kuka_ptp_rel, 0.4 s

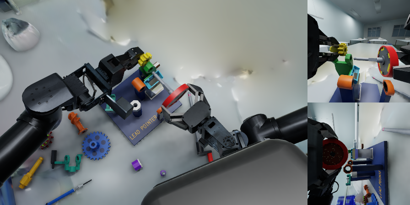R joints -34 -53 105 -115 142 25 60, 338 -89 183, 92 33 -22, -34 94 2, 96. L joints -53 40 -84 -88 -36 -16 2, 481 -27 222, 36 -88 -31, -10 29 -95, 22. Camera 164 42 907, 23 -9 -97, -36 -93 0

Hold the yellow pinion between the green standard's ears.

R: GRIP(70.4)
L: PTP_REL {A1 0.41, A2 -0.46, A3 -0.36, A4 0.87, A5 -0.53, A6 0.04, A7 0.77}
L: GRIP(0.0)
